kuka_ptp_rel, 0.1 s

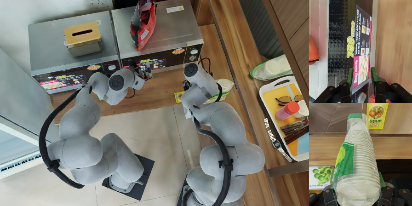R joints -26 5 50 -126 -40 127 -72, 541 -81 222, 26 -38 -89, 83 56 -1, 64. L joints -29 -31 55 -158 52 172 40, 485 334 268, 63 0 -78, -66 -54 -53, 32. Camera -111 11 1589, 32 12 -94, 35 -94 0

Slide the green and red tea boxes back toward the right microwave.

R: PTP_REL {A1 2.37, A2 2.62, A3 -0.87, A4 3.05, A5 -1.22, A6 -1.85, A7 0.92}
R: GRIP(23.4)
L: PTP_REL {A1 1.09, A2 -2.65, A3 1.70, A4 -0.62, A5 -0.10, A6 -1.59, A7 2.85}
L: GRIP(32.0)
